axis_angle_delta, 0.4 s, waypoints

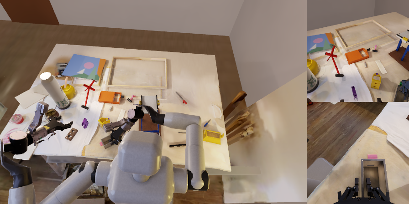R 249 219 53, -40 58 -71, 82 57 0, 15. L 261 441 267, 76 -29 -58, -37 -93 -3, 71. Camera -195 -36 1152, 57 1 -82, 6 -100 3

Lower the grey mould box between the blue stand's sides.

right position: 0.0 0.0 -0.1; rotation: -0.11 -0.98 -0.14 0.4; gripper: 0.0
